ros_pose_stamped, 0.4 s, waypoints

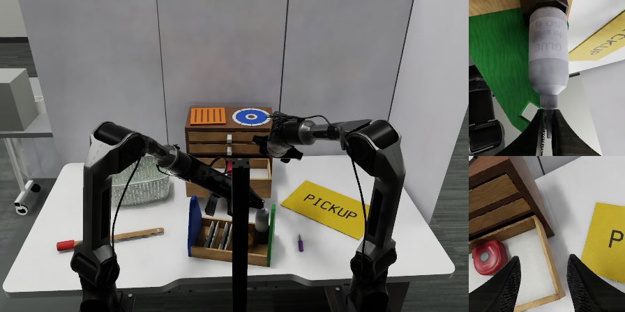R 393 -133 210, 71 -6 -70, -32 -92 -25, 40. L 233 -70 151, -5 -86 -51, 95 -19 23, 5. Camera -657 28 870, 84 -3 -54, -4 -100 0
right_pose: {position: {x: 0.3932, y: -0.1329, z: 0.2104}, orientation: {x: -0.900, y: 0.197, z: -0.384, w: 0.052}}
right_gripper: {position: 0.0398}
left_pose: {position: {x: 0.2329, y: -0.0700, z: 0.1515}, orientation: {x: 0.707, y: 0.508, z: -0.309, w: 0.384}}
left_gripper: {position: 0.0049}

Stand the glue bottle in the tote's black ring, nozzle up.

right_pose: {position: {x: 0.3932, y: -0.1329, z: 0.2105}, orientation: {x: -0.900, y: 0.197, z: -0.385, w: 0.052}}
right_gripper: {position: 0.0402}
left_pose: {position: {x: 0.2326, y: -0.0710, z: 0.1409}, orientation: {x: 0.702, y: 0.508, z: -0.320, w: 0.382}}
left_gripper: {position: 0.0000}
